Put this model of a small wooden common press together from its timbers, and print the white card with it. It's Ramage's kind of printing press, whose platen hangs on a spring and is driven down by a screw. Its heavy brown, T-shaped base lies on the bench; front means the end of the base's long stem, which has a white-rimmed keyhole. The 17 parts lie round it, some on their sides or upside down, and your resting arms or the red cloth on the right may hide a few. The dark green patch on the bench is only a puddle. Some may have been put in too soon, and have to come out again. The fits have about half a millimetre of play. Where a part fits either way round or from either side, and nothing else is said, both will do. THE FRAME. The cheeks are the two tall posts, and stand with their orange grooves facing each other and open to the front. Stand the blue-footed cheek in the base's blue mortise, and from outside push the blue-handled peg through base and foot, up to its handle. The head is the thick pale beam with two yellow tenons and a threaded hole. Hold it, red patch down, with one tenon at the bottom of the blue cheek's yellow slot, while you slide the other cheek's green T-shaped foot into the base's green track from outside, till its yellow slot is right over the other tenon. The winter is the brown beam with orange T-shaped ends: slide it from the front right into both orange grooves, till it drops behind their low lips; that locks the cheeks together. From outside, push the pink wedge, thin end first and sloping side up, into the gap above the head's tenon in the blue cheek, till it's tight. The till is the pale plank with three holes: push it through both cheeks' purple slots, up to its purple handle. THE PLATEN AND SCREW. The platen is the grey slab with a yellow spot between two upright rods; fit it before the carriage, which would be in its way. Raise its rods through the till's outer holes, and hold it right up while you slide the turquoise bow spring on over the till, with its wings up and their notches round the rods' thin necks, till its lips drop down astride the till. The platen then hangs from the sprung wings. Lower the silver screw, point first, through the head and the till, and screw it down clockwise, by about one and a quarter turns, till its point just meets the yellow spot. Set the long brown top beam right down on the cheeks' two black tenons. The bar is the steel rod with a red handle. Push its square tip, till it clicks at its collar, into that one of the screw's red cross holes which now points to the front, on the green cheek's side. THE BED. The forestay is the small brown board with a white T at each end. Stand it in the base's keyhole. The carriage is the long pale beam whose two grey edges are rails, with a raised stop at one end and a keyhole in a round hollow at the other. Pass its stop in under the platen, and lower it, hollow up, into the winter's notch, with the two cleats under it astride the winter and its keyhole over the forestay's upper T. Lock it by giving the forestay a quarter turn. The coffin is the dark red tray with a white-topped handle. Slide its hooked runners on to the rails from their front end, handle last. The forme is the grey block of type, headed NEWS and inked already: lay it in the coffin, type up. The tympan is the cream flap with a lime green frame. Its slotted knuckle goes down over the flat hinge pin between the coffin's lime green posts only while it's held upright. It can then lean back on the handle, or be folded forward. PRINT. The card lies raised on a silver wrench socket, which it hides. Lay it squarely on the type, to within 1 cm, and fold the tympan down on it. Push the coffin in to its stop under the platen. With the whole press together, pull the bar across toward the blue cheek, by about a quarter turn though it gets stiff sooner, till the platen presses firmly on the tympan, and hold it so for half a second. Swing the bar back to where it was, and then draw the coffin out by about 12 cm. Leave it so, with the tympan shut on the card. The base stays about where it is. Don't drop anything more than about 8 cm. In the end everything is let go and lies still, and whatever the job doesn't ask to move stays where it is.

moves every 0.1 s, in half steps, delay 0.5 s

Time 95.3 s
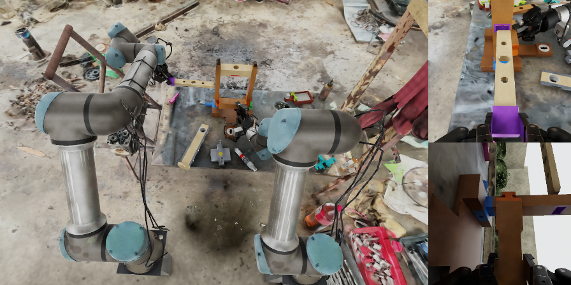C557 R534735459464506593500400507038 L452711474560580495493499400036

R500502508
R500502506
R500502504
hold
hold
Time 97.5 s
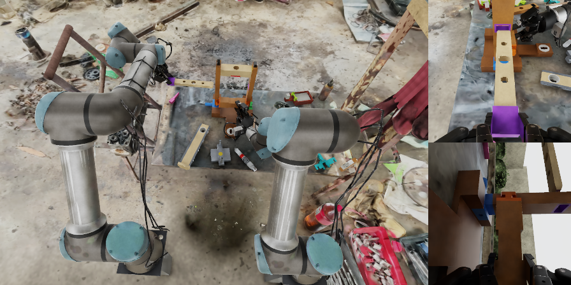C557 R534736461464505593500400506038 L452711474560580495493499400036

hold
hold
hold
hold
hold
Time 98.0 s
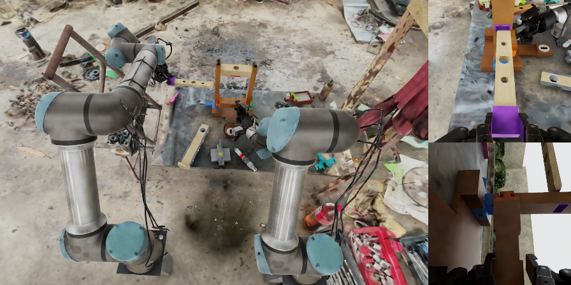C557 R534735461464504593500400505045 L452711474560580495493499400036

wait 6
R505498488
R511498473
R514498461
R518496453
R514496461
R511496473
R507498484
R504498492
R502498496
hold
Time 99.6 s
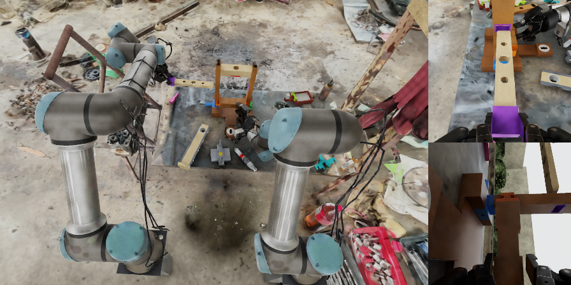C557 R536736456464505593500400505045 L452711474560580495493499400036

R494500500494504498460
R488504503486508497460
R482508503478512495460
R476510505474514493490
R474510503472516491462
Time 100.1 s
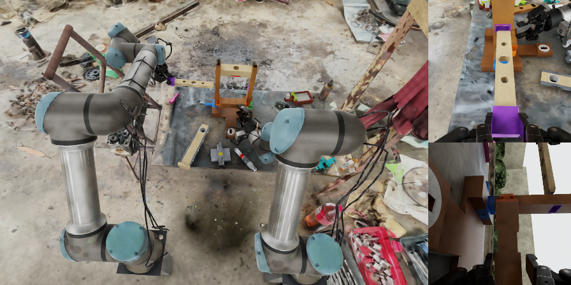C557 R536736454464505593500400505045 L452711474560580495493499400036

R472510503472516491478
R472510503471518489493
R472510503471518489495
R472510503469518489500
R472510503469518489500
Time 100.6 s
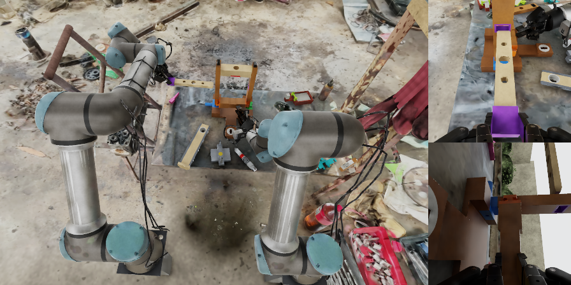C557 R534737455469514594499401515007 L452711474560580495493499400036

R480508503478514493500
R486508503484508495500
R492508500490504498500
R494506500
R496504500
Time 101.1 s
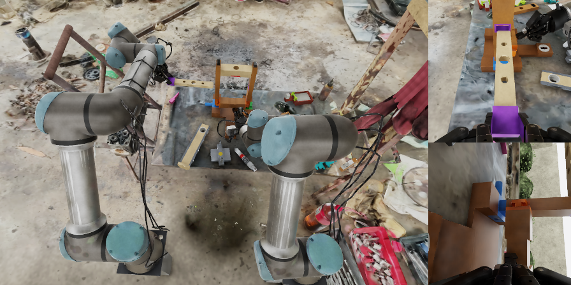C557 R530738455479530593496405530000 L452711474560580495493499400036

R498504500
R498504500
hold
hold
R500500502
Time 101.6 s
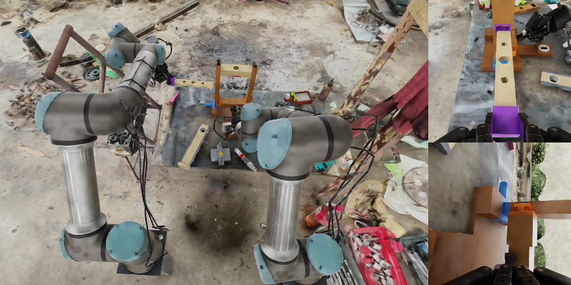C557 R529739455483536592495407536000 L452711474560580495493499400036

R500500504
R500500506
R502500508
R502500508
R502500508
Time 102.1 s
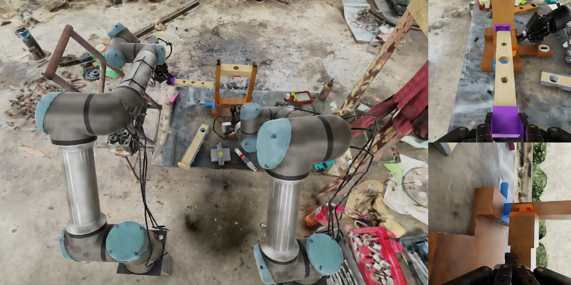C557 R528739455483537591495407537000 L452711474560580495493499400036

R502500508
R502500508
R500500508
R500500508
R500500510
R502500510
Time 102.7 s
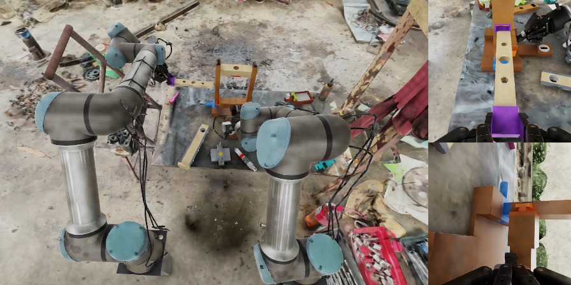C557 R528739456483537591495407537000 L452711474560580495493499400036

R502498510
R500500500
R500500500
R500500498
R502498496
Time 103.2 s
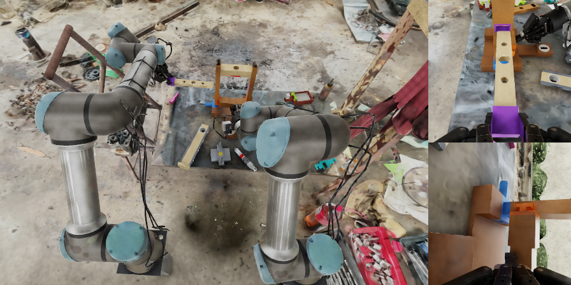C557 R528740457483537591495407537000 L452711474560580495493499400036

R502498494
R502498494
R502498494
R500496496
R500496498
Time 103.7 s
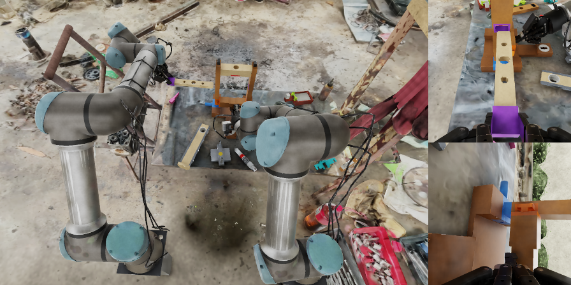C557 R528740458483537591495407537000 L452711474560580495493499400036

R500496498
hold
hold
hold
hold
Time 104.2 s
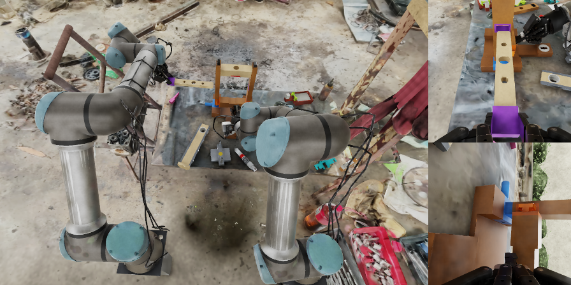C557 R528740457483537591495407537000 L452711474560580495493499400036

hold
R500500502
R500498504498500500500
R502496506
R502496506
R502496506
R502496508
R502498508
R500498508
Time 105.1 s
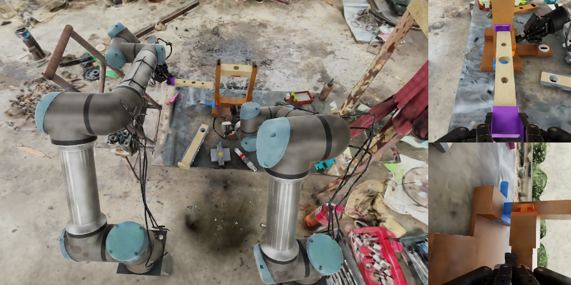C557 R528739457483537591495407537000 L452711474560580495493499400036

R500498508
R500500508
R500502508
R502502508
R502504508
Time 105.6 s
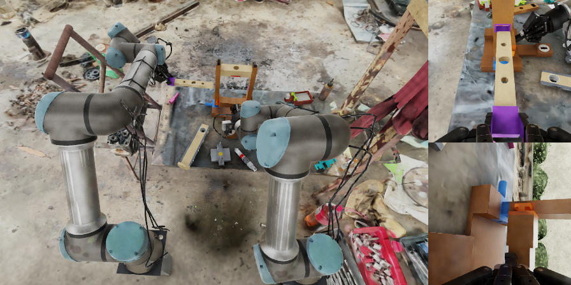C557 R528739458483537591495407537000 L452711474560580495493499400036

R502504510
R502504508
R502504510
R500504508
R500504510
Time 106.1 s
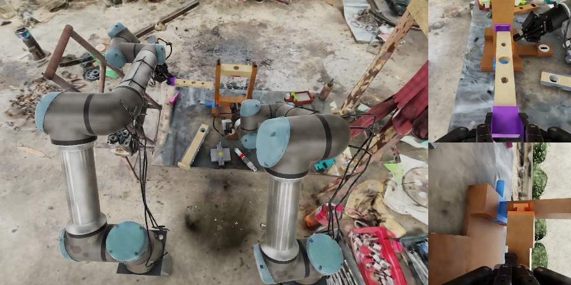C557 R528738459483537591495407537000 L452711474560580495493499400036

R500506508
R502506508
R502506508
R502506508
R502506508
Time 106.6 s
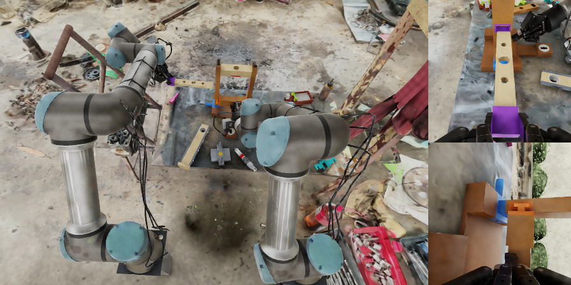C557 R528738460483537591495407537000 L452711474560580495493499400036

R502506508
R500506508
R500506506
R500506506
R500506506
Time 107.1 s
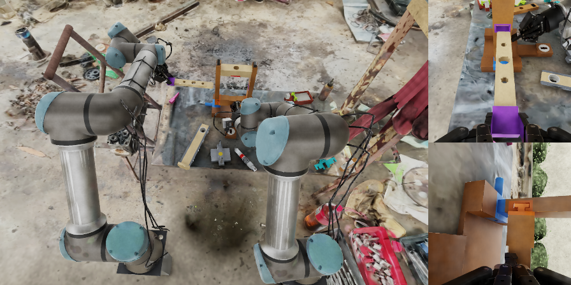C557 R529738461483537591495407537000 L452711474560580495493499400036

R500506506
R502506506
R502506508
R502506508
R500500500
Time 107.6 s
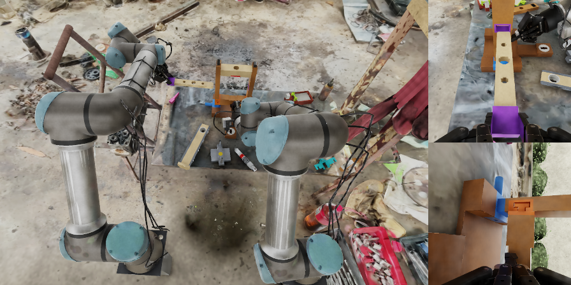C557 R529739462483537591495407537000 L452711474560580495493499400036

hold
hold
hold
hold
hold
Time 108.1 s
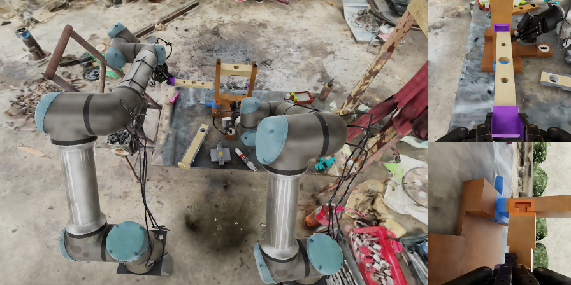C557 R529739463483538591495407537000 L452711474560580495493499400036

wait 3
L502500500502498498490
L504500500502498496490
L506500500502498494490
L506498500502498492490
L504496500502498494490
L506496500
L506496500
L506496500
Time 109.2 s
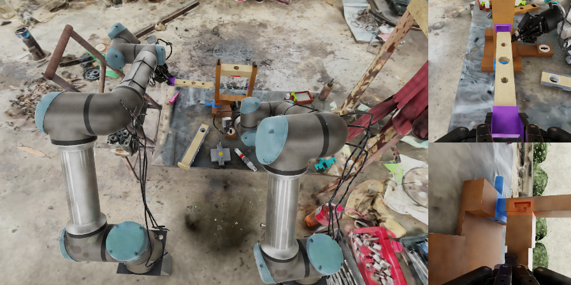C557 R529739462483538591495407537000 L453711474561579496493500400036

L508498500
L506498500
L508498500
L508498500
L508496500
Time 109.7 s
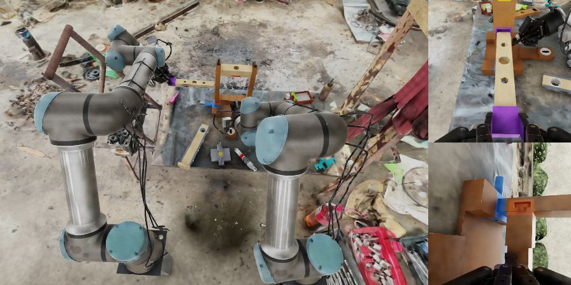C557 R529739462483538591495407537000 L454711474563578497494500400036

L508496500
L508496500
L508496500
L508496500
L508496500
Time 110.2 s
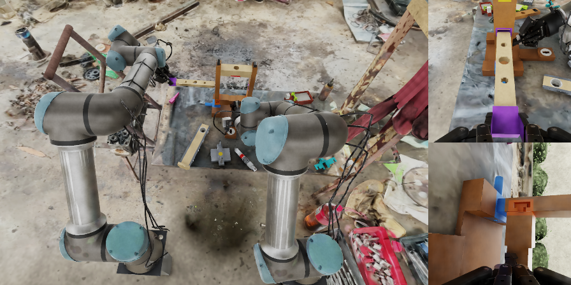C557 R528739462483538591495407537000 L454711474563578497494500400036

L508498500
L508498500
L508498500
L508498500
L508498500
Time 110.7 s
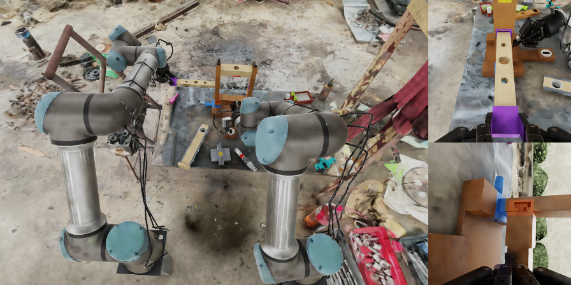C557 R528739462483538591495407537000 L455711474563578497494500400036

L508496500
L508496500
L506496500
L504496500
L504498500
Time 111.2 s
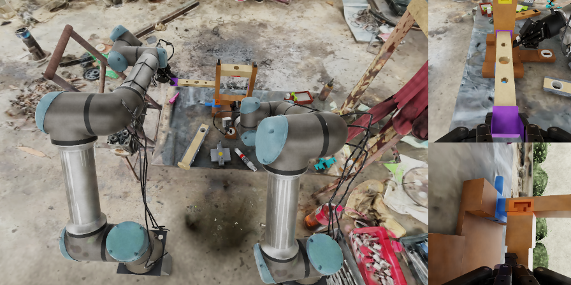C557 R528739462483538591495407537000 L456711474563578497494500400036

hold
hold
hold
hold
hold
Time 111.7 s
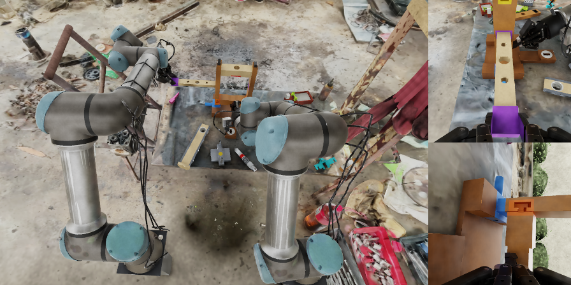C557 R528739462483538591495407537000 L457711474563578497494500400036

hold
L502500500
L506500498
L510500498
L512500497
L518500497
L520502499
L524502499
L528502499
L530500499
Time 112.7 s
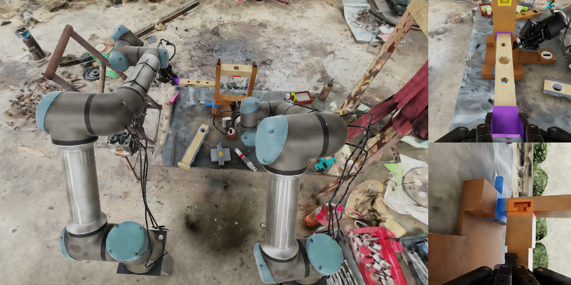C557 R528739462483538591495407537000 L458711474563578497494501400036

L530500497
L530500497
L530500497
L532500497
L532500499
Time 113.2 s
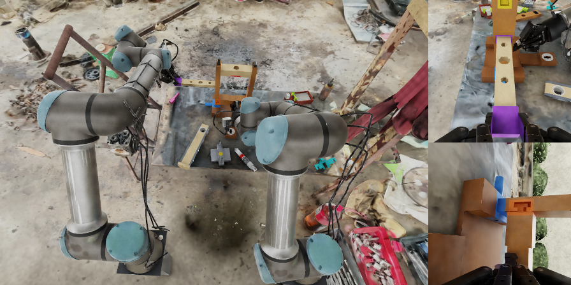C557 R528739462483538591495407537000 L462711474563578497494501400036

L532502499
L532502499
L532502499
L530500497
L524500497
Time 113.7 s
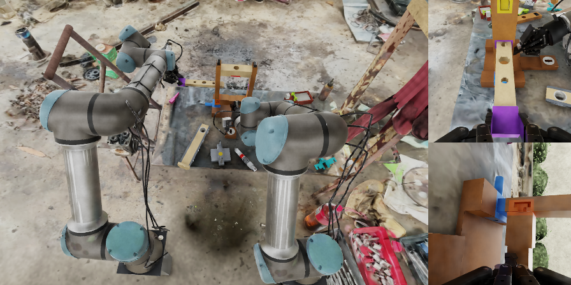C557 R528739462483538591495407537000 L466711473563578497494501400036

L522500497
L520500499
L518500499
L518502499
L518502499
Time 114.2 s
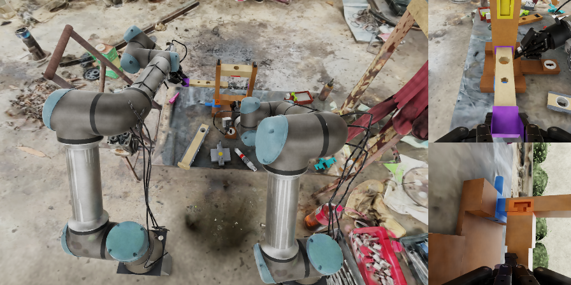C557 R528739462483538591495407537000 L471711473563578497494501400036

L518502499
L516500499
L514500499
L512500497
L512500497
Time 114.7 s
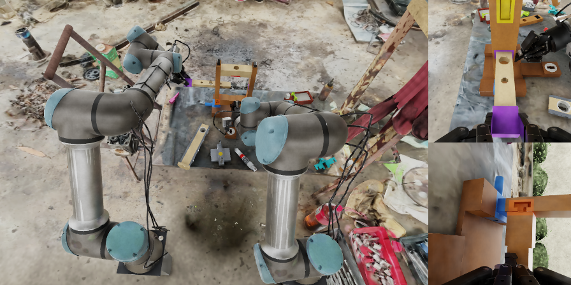C557 R528739462483538591495407537000 L474711473563578497494501400036

L510500498
L510500500
L510502500
L508502500
L508502500
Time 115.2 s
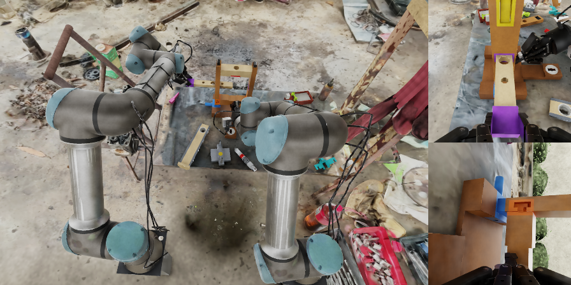C557 R528739462483538591495407537000 L476711472563578497494501400036

L508502500
L508502500
L508502500
L508502500
L508502500
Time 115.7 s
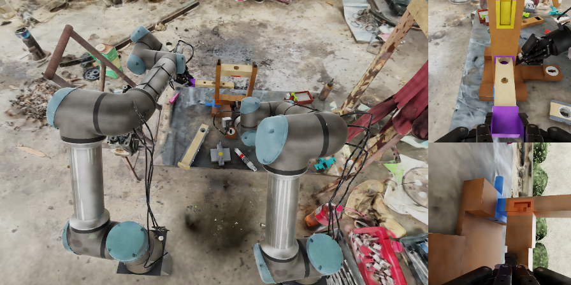C557 R528739462483538591495407537000 L478711472563578497494501400036

L508502500
L506502500
L504502500
hold
hold
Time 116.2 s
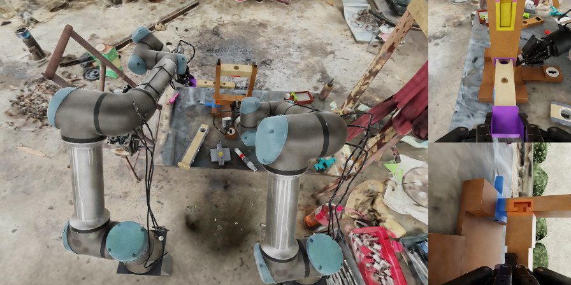C557 R528739462483538591495407537000 L479711472563578497494501400036

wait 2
L506502500
L512502497
L518502497500500498490
L520502497
L524500497
L528500499
L530500499
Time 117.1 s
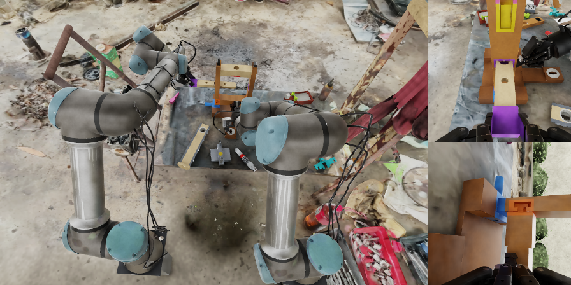C557 R528739462483538591495407537000 L480711472563578497494501400036

L530500499
L524500499
L522500499
L522502499
L520502497
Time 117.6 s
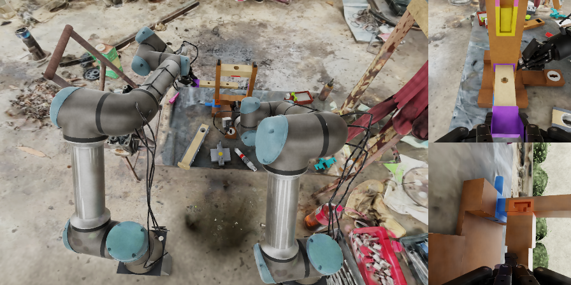C557 R528739462483538591495407537000 L484711472563577497494501400036

L520502497
L518502497
L518502499
L516502499
L514502499
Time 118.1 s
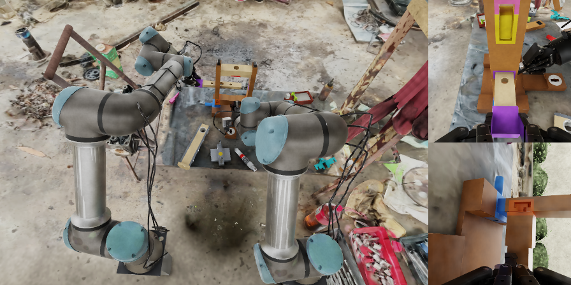C557 R528739462483538591495407537000 L487711472564577497494501400036

L514502499
L512502499
L512502499
L510502500
L510502500
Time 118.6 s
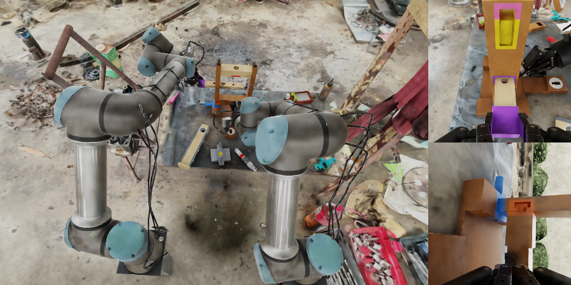C557 R528739462483538591495407537000 L490711471563577497494501400036

L508502500
L508502500
L506502500
L508502500
L508502500
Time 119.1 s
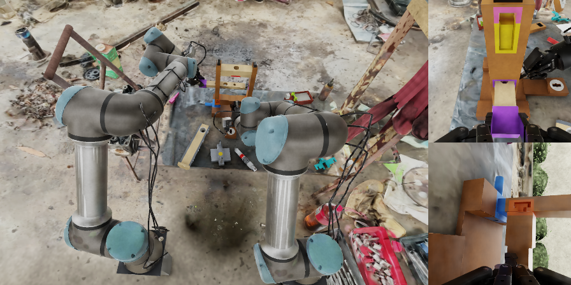C557 R528739462483538591495407537000 L492711471563577497494501400036

L508502500
L508502500
L508502500
L508502500
L506502500
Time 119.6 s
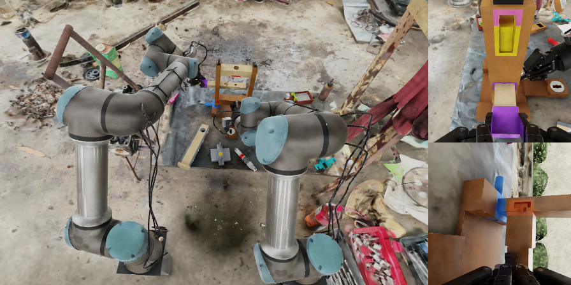C557 R528739462483538591495407537000 L493711471563577497494501400036

L504502500
hold
hold
hold
hold
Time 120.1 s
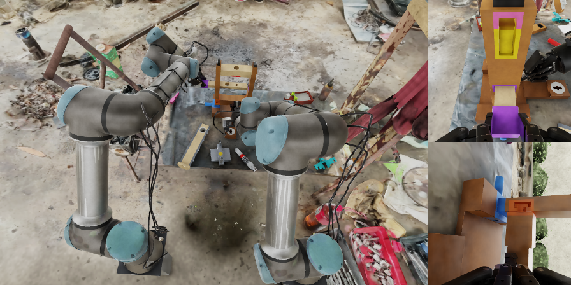C557 R528739462483538591495407537000 L494711471563577497494501400036

L500504498500502498490
L502504498500502496490
L504504498
L504502498
L504502498
L506502498
L506502500
L506500500
L508500500
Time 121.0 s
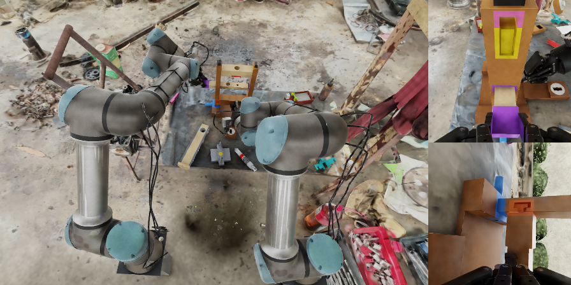C557 R528739462483538591495407537000 L495711471565576497494501400036

L500500500
hold
L498498500
L496498500
L496496500
L496496500
L496496500
L496496500
L498496500
L500496500
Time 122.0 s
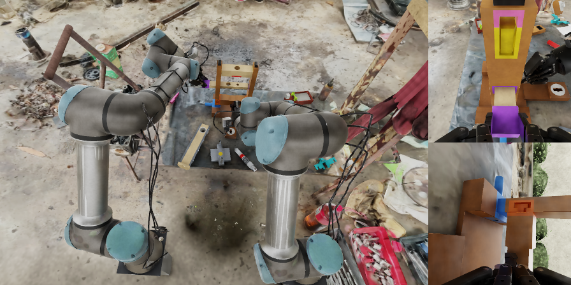C557 R528739462483538591495407537000 L495711471565576497493501400036

L502496500
L504496500
L506496500
L508496500
L510496500
L510496500
L510496500
L510496500
L510496500
L510498500
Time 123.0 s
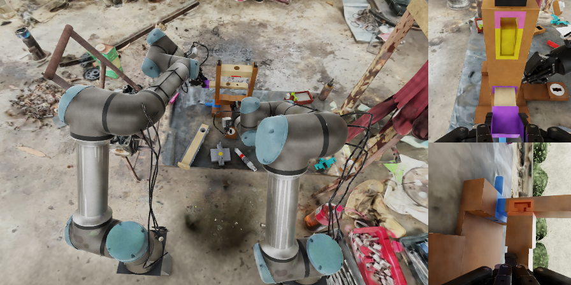C557 R528739462483538591495407537000 L495711471565576496494501400036

L510498500
L508498500
L508498500
L508498500
L508498500
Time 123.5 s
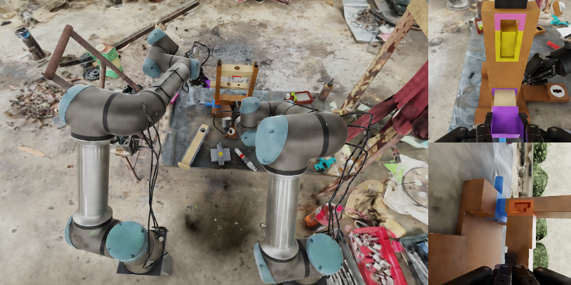C557 R528739462483538591495407537000 L496711471565576496494500400036

L510498500
L510500500
L510500500
L512500499
L512500499
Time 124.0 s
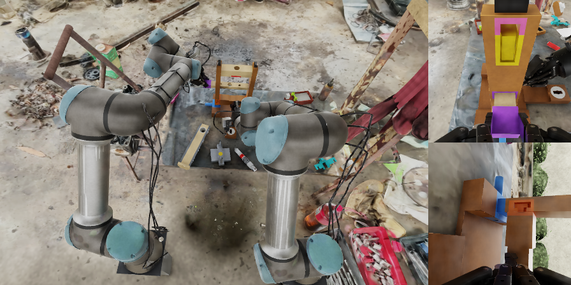C557 R528739462483538591495407537000 L497711471565576496494501400036

L512500499
L512500499
L514500499
L514500499
L514500499
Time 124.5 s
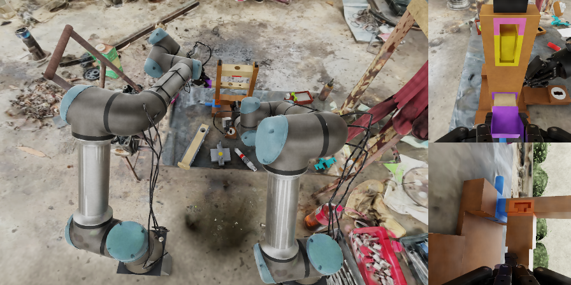C557 R528739462483538591495407537000 L498711471565576497494501400036

L514500499
L514500499
L514500499
L514500499
L514500499
